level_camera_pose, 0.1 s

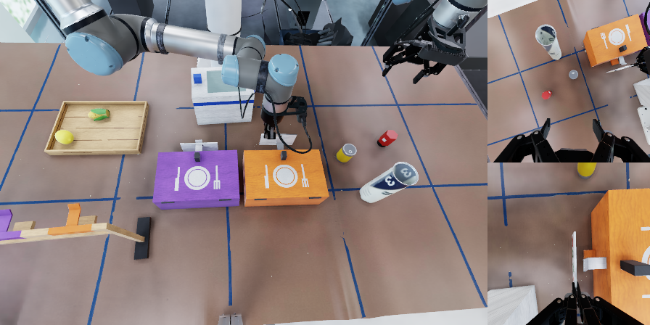R 120 703 450, 0 100 -1, 3 -1 -100, 4. L 487 477 518, 0 100 0, -96 0 29, 87. Camera 793, 4 90 43, 100 -5 0
R530676362500600499503499400004 L622619379500600500404500529087

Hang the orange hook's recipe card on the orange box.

R530675362500600499504500400000 L622619379500600500404500529088
